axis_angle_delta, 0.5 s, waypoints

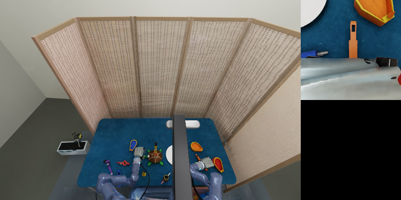R 385 -384 58, 35 13 -93, 50 -86 6, 38, tips -34 80 132, -33 139 133, -28 83 92, -42 84 79, -72 97 93. L 415 156 77, 2 -49 -87, 100 2 2, 29, tips 17 82 123, 15 133 127, 15 85 84, 29 85 71, 58 99 87. Camera -56 73 1302, 70 4 -72, 5 -100 0

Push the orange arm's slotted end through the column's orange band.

right position: 1.3 0.3 -3.7; rotation: -0.08 0.28 -0.96 0.9; gripper: 4.3; thumb: 0.0 0.0 0.0
left rotation: -0.47 0.15 -0.87 0.1; gripper: 3.5; thumb: 0.0 0.0 0.0; index: 0.0 0.0 0.0
